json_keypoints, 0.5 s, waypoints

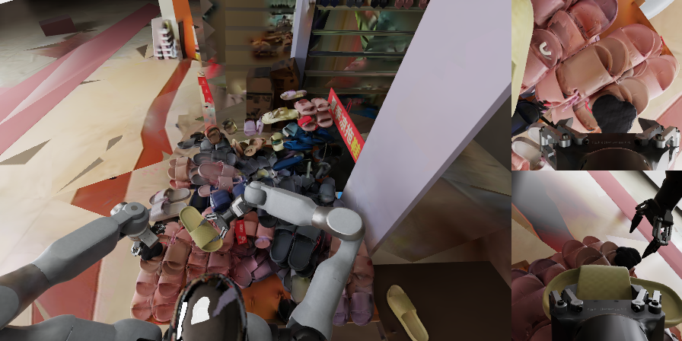R 409 110 377, -24 76 -60, 61 60 52, 78. L 380 320 356, 22 9 -97, -76 64 -12, 101. Camera -101 -65 1274, 70 -5 -71, -4 -100 3
{"right": {"points": [437.0, 18.7, 448.6, 378.8, 81.2, 351.2, 438.3, 139.6, 402.0]}, "left": {"points": [353.9, 309.7, 472.6, 334.0, 358.9, 349.0, 426.7, 281.7, 363.1]}}

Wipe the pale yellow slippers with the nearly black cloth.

{"right": {"points": [451.4, 13.9, 457.2, 392.5, 73.1, 364.2, 434.8, 120.3, 393.8]}, "left": {"points": [337.3, 300.5, 455.0, 338.8, 376.5, 344.0, 413.4, 280.3, 345.9]}}
